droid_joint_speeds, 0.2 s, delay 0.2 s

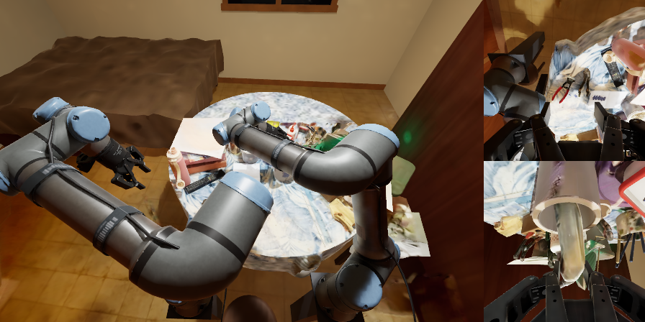R joints -47 -119 -75 -122 53 -31, 567 -140 223, 0 -84 -55, 100 0 0, 35. L joints -28 -71 -99 -119 80 -29, 280 412 352, 1 -38 -92, 100 4 0, 63. Camera -125 64 937, 64 3 -77, 3 -100 -2

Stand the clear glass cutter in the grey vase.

[0.01, -0.05, -0.08, 0.12, 0.01, 0.01, 1.00, 0.00, 0.00, 0.00, 0.00, 0.00, 0.00, 0.28]
